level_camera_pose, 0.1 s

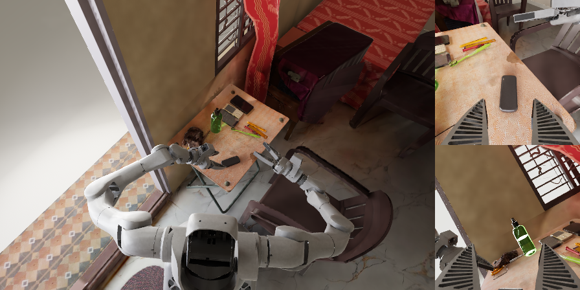R 251 1165 659, -78 -10 62, 51 48 71, 118. L 47 1245 628, 64 71 28, 40 0 -92, 83. Camera 1322, 2 86 50, 100 -3 0
R563791415422490562551548571118 L512811407564571528540500408083

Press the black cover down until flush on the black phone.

done
